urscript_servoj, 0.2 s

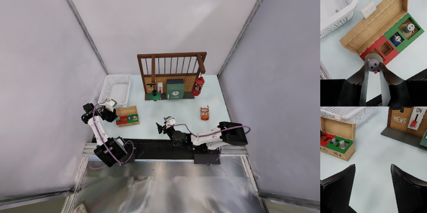R joints 87 76 24 50 53 2, 150 20 191, 83 56 -2, 56 -83 -2, 62. L joints 39 59 49 -59 42 63, 210 362 164, 64 -36 -68, -51 -86 -3, 19. Camera -180 7 961, 50 2 -86, 1 -100 -2
servoj([1.5259, 1.3275, 0.4235, 0.8781, 0.9291, 0.0417]) # right
rq_move(67) # right
servoj([0.6799, 1.0242, 0.8558, -1.0343, 0.7344, 1.0974]) # left
rq_move(196) # left

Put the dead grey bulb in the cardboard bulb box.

rq_move(65) # right
servoj([0.6915, 1.0443, 0.8406, -1.0192, 0.7637, 1.1112]) # left
rq_move(255) # left
